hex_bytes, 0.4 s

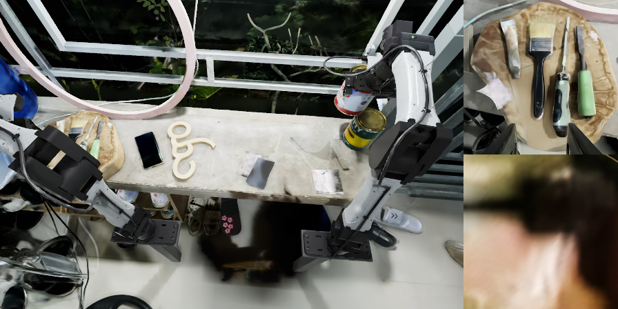R 410 598 574, 4 94 34, 99 0 -11, 98. L -562 594 417, -4 82 57, 99 -2 10, 36. Camera 845, 0 86 51, 100 0 0

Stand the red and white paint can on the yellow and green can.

736A707B380E7F3802305800800800800800800A0E
